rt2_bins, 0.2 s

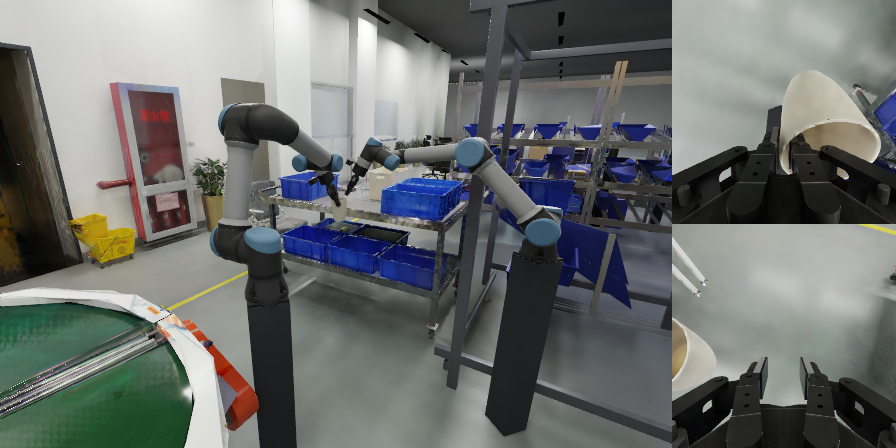R 572 108 293, 23 40 -89, 86 -50 0, 30. L 437 208 270, -17 -38 -91, 91 -42 1, 7. Camera -1053 665 646, 91 -27 -30, -29 -96 0

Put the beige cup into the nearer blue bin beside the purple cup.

0 85 152 132 128 129 140 165 128 128 128 128 128 128 255
